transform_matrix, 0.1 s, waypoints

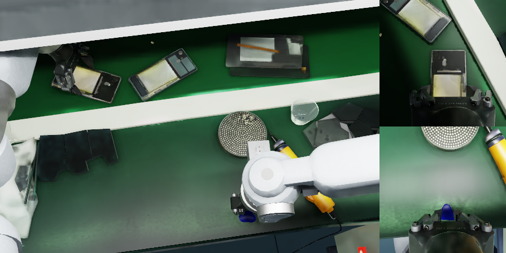R 254 -129 12, 2 -1 -100, -9 -100 1, 25. L 631 212 2, -9 -21 -97, -91 42 0, 77. Camera 92 23 1002, 36 -5 -93, -13 -99 0
right matrix: 0.996 -0.091 0.017 0.254 -0.091 -0.996 -0.007 -0.129 0.018 0.006 -1.000 0.012; gripper: 0.025
left matrix: -0.412 -0.906 -0.094 0.631 -0.883 0.423 -0.205 0.212 0.226 -0.002 -0.974 0.002; gripper: 0.077

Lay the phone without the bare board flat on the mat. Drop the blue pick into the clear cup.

right matrix: 0.999 -0.035 0.000 0.234 -0.035 -0.999 -0.005 -0.129 0.001 0.005 -1.000 0.010
left matrix: -0.416 -0.904 -0.100 0.631 -0.880 0.428 -0.206 0.212 0.229 0.002 -0.973 0.002; gripper: 0.062
